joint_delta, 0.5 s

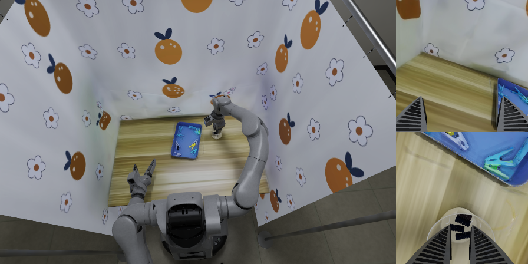R joints 36 -28 -137 -71 36 -10 59, 587 -213 49, 0 1 -100, 95 31 0, 30. L joints 142 -16 -10 -167 -17 32 -12, 345 253 153, 92 -3 -40, 11 -95 31, 119. Camera -146 -44 1385, 48 -3 -88, -8 -100 -1

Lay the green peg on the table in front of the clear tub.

R547490503474505488531501
